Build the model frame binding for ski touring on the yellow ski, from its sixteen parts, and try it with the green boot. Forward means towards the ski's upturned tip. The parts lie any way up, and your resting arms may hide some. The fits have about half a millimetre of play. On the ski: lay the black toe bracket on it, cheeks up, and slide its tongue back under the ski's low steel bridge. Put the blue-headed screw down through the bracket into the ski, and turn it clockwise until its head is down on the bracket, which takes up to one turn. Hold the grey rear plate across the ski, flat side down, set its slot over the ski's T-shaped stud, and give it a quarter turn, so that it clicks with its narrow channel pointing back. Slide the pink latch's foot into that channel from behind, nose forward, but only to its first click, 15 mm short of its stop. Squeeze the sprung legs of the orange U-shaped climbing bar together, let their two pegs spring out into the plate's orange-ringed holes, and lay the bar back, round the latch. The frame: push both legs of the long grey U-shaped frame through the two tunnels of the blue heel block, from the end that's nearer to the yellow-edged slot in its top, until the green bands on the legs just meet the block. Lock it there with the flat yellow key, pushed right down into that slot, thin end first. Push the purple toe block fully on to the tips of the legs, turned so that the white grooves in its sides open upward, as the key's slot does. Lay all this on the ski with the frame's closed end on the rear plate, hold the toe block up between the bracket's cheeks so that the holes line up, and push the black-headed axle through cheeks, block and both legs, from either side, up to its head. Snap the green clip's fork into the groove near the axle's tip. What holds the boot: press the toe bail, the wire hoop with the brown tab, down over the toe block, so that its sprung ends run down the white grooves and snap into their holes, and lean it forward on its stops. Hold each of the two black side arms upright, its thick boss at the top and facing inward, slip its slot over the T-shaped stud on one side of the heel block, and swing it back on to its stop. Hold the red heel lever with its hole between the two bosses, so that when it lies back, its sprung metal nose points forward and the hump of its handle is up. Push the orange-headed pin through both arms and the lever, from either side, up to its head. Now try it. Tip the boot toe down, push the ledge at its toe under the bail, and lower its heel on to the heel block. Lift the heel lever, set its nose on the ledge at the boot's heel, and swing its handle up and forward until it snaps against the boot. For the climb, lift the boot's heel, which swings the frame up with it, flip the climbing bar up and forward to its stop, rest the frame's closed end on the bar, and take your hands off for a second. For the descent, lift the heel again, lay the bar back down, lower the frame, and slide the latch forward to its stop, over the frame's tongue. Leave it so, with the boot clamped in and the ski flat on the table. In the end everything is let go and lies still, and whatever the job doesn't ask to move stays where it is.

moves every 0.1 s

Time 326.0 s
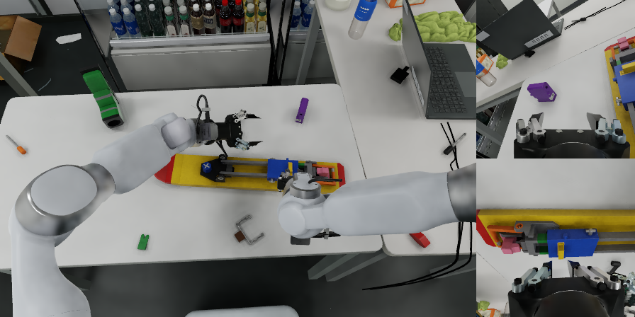C562 R540698351509571570400504508024e597583289 L519702385578551536506551414068e427617291

R505491532501503502500 L496500494507501511500
R510496535501504501500 L497500494507500510500
R511497535501505501500 L497501493506501510500
R509499536500505501500 L497500493507502510500
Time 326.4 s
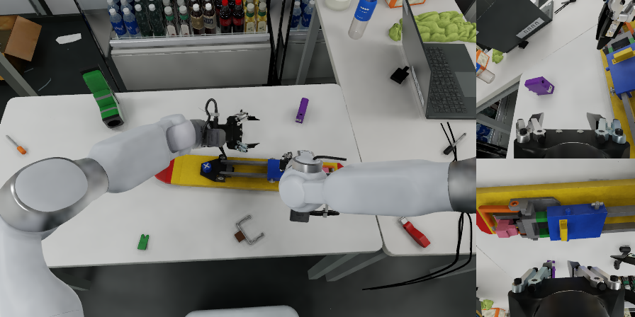C562 R543697364511571570401502513024e598585289 L517702383570559541497560420068e426609291

R509499537500505501500 L497499495507501510500
R508499537501504501500e499514505 L498501493507501509500
R509499538501504501500e499515505 L498500493508502509500
R510500537500505501500 L497501493508502510500
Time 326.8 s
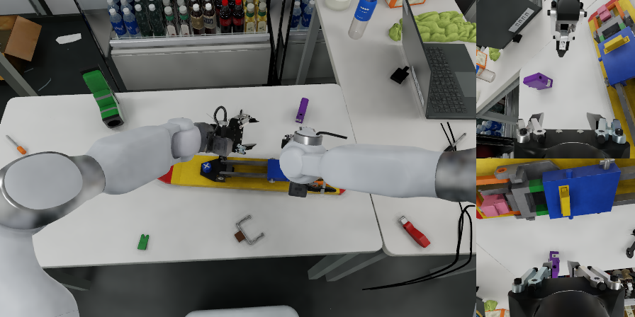C562 R546698378514571569402501519024e596590291 L516702382562563548487568427068e427602290

R511499537500505501500 L498500493508502509500
R509499537501504501500 L498500493508503509500
R510500537501505501500 L497501493508503509500
R510503536500505501500 L497500494509503508500e498494498
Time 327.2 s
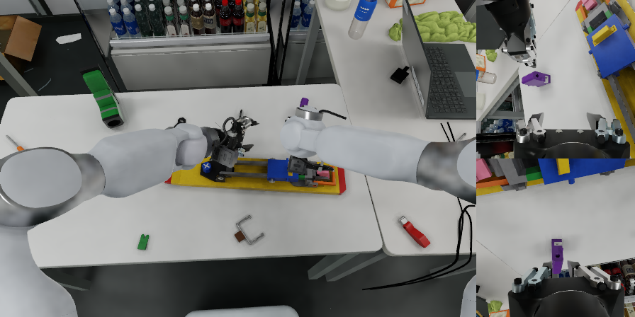C562 R549699392516572568403499525024e592596294 L514701380555564554475574437068e428596289

R510505537500504501500 L497501493510503509500e497496498
R510505533501504500500 L498501494508502507500
R509511526501503500500e492525506 L499499493510504508500
R507517521e493528505 L495500494513505511500
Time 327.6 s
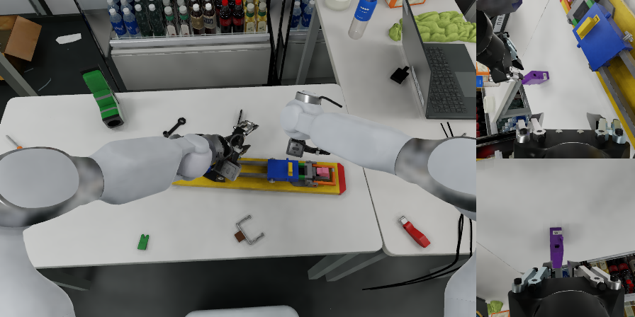C562 R551701403518571568404498528024e588602297 L513701379550562560465578448068e428594289

R505513511 L496501491513507511500
R503502504 L496501491513507511500e500496499
R499497502 L495501493513507511500e498499499
R500498502 L497500492513508509500
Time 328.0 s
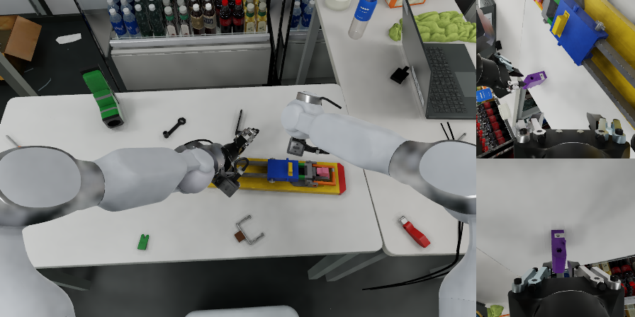C562 R553705406518572567404497529024e587607297 L512700376546556569445579472068e430591289

R500497502 L495501492513508509500
R500498501 L495501492513508509500
L495501493513509509500
Re504506499 L495501493512510509500e497501500
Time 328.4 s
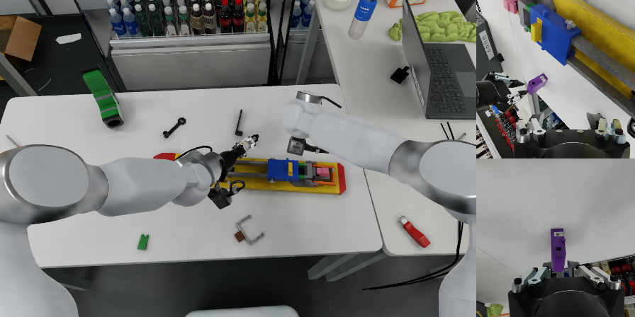C562 R553704406518571568404498528024e587607297 L510699374549548573433574496068e432590289

Re504506499 L494501494512511509500e495503499
R501502499 L494501494512510508500
L494503493512511508500
L495503493511512509500
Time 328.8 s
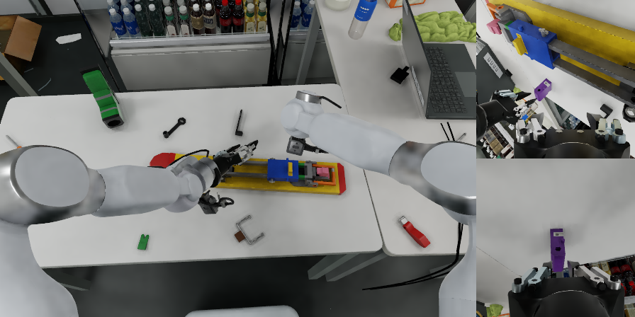C562 R553705406518572567404498529024e588608297 L509699371555542572425563521068e432590289

L494502495511512509500e495502499
L494499496511512508500e491503498
L492500497510512507500
L494501496510513507500
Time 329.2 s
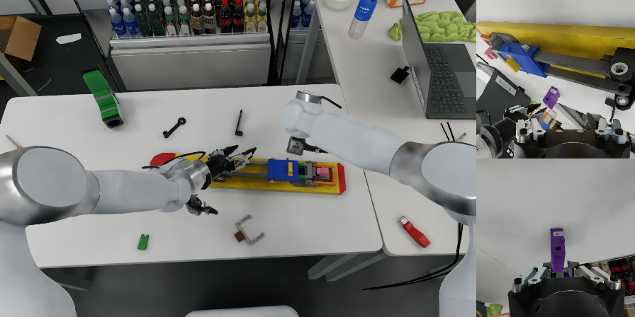C562 R553705406518571568404498529024e588608297 L508699368564538566425549544068e431590289

L493500498510513508500
Re503506499 L494499497510514508500e490502498
Re504506499 L494498498509514508500e485504497
L493499499508513507500
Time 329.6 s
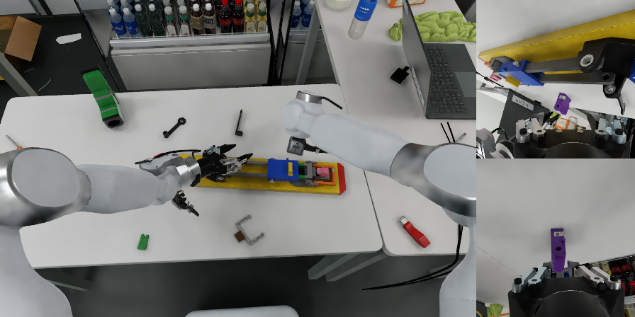C562 R553705406518572567404498529024e589609297 L506699365573538556432533565068e429591288

L496499497508515507500
L494499498508515508500e493502498
L493498499507515508500e489502497
L494497500506514507500
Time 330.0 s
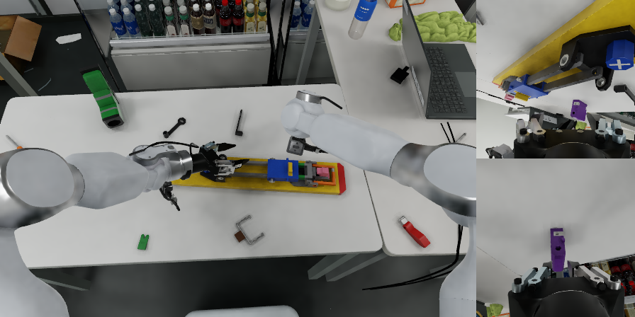C562 R553705406518571568404498529024e589609297 L505699363580542542447519582068e427591288

L496499498506515507500
L495500498506516508500e497502500
L494499499505516509500e494503499
L496497500504515507500
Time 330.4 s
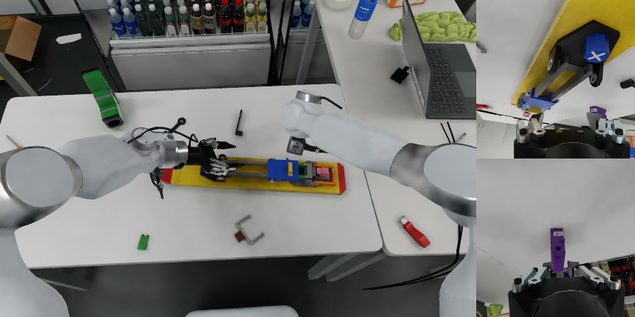C562 R553705406518571568404498529024e589610297 L503699360583550525467508594068e428591288

L497498498504515508500
L496501497504515509500
Re503506499 L496501498503516509500e503505503
Re503506499 L496500499503516509500e502508503
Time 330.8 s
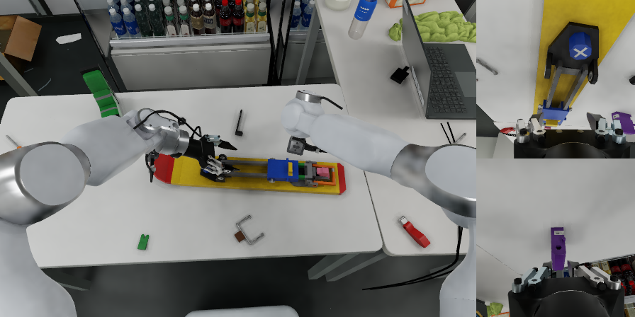C562 R553705406519571568404498529024e589610297 L502700357579560507491502600068e431592289

L500499501502515507500
L503502500502515508500
L506506502502508505500
L507507502e499510502
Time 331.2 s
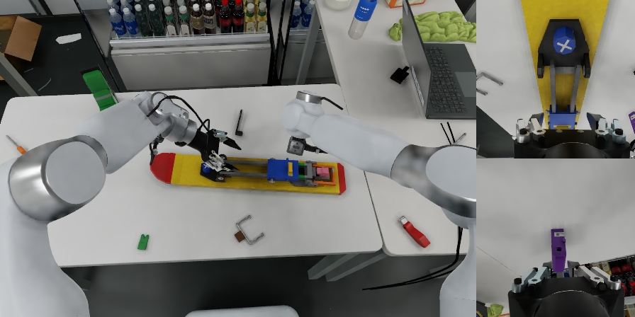C562 R553705406519572567404498529024e590611297 L504701357574567495507499600068e436594291

L506509499e492512501
L508505500
L507504500
L505505500
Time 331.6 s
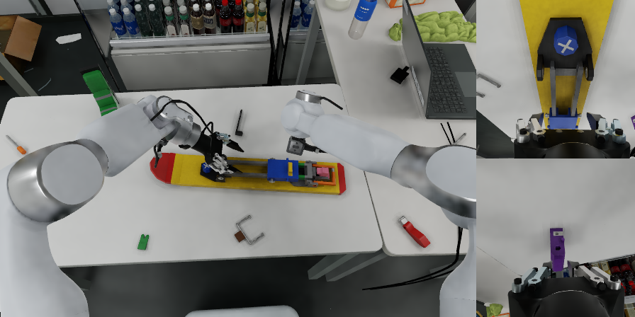C562 R553705406518571568404498529024e590611297 L506703356574567496506500600068e434597292

L506506500
L504505500e495510501
L502503500e493508500
L502499501
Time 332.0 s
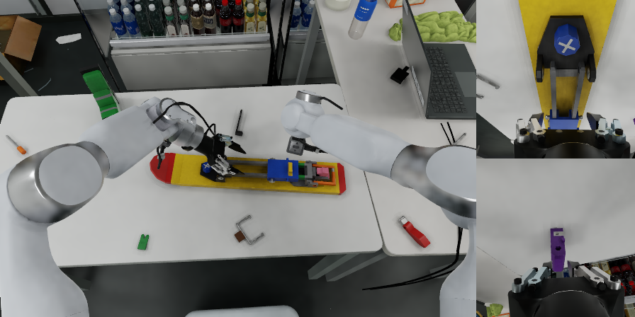C562 R553705406518571567404498529024e590611297 L507705356574567495506500600068e434599292

hold
hold
hold
R502504504500501500516 L504505500500501501500
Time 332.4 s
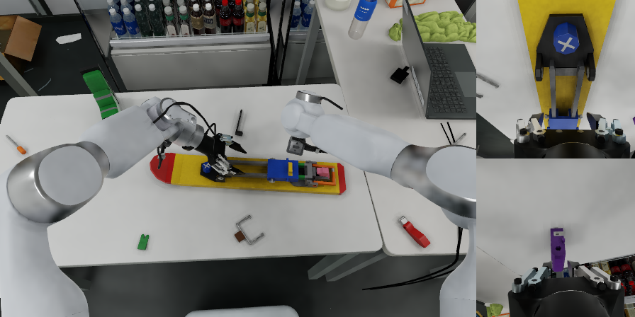C562 R553705407519571567404498529027e589612297 L507705356574567496506499600068e434599292

R504509509500501500516 L509510500
R503513512500500500510 L514513498
R503513512 L514513499
R504511511 L512510499e500514502
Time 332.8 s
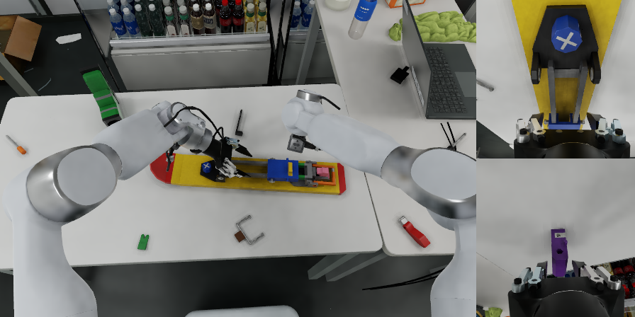C562 R554710411519572567404498529039e586616298 L512710356573568495508500600068e437603293

R503507507500501499500 L508506500e496512501
R502505506 L507503501
R500505506 L506504501
R501506506e498511500 L506506500
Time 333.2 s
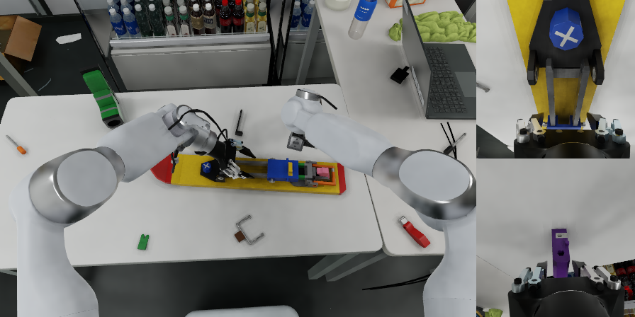C562 R555712413520572567405498530039e583618298 L514712356573568495507500600068e436606293

R501505505e498512500 L506506499
R500504503 L504504500e496509500
R500503504 L504503500e494510500
R499504505 L506502501
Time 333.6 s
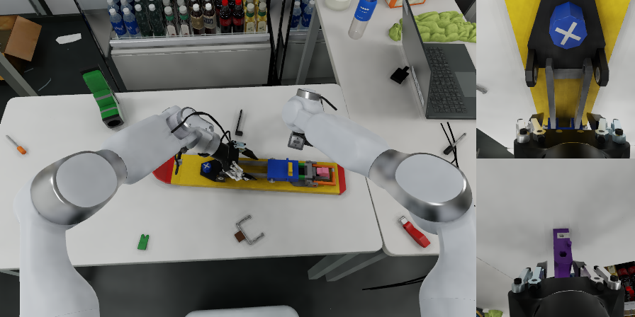C562 R556714415520572567405499530039e582622298 L517714356573568495507500600068e436608294

R498503502 L504501500
hold
R498499501
R498499501
R498499501
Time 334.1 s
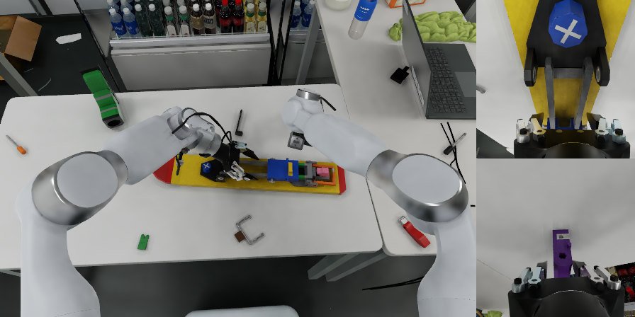C562 R556714415520572567405499530039e582622298 L517714356574568495507500600068e436609294

hold
hold
hold
R500500500500500500470 L500500500500500500466
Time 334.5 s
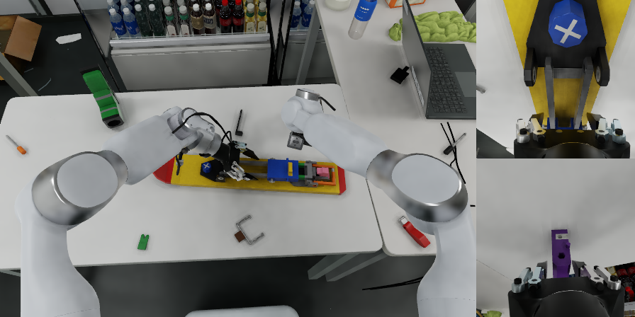C562 R556714415520572567405499530039e582622298 L517714356574568495507500600068e436609294

R500500500500500500470 L500500500500500500466
R500500500500500500480 L500500500500500500477
R500500500500500500487 L500500500500500500487
R500500500500500500487 L500500500500500500487
R500500500500500500487 L500500500500500500487
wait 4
L497489500
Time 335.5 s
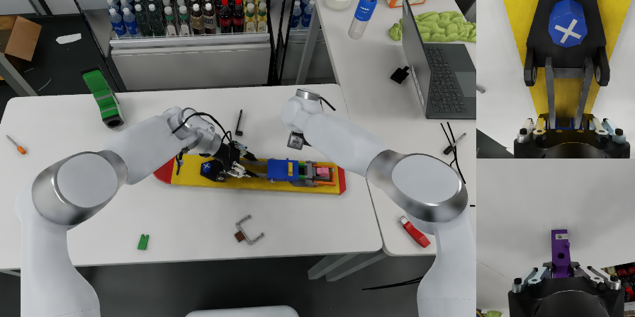C562 R556714415520571567405499530024e582622298 L517714356573568495507500600048e435608293

L493479501
L491472503499496500490
L491472504497491500490
L491479503496487500490
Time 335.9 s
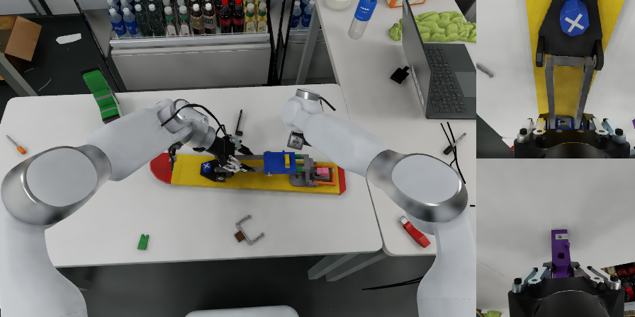C562 R556714415520571567405499530024e582622298 L513704357573568500498503600048e431601291

L491486504495483500490e477486490
L491490503494482500490e478489490
L492489503494483500490
L492489504494483500490
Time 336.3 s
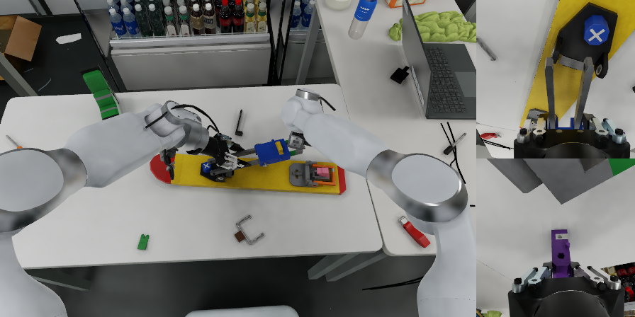C562 R556714415520571567405499530024e582622298 L509701359570570513471511595048e423596287

L491489505494483500490
L491490504494483500490
L491489505495482500490
L491490505495482500490
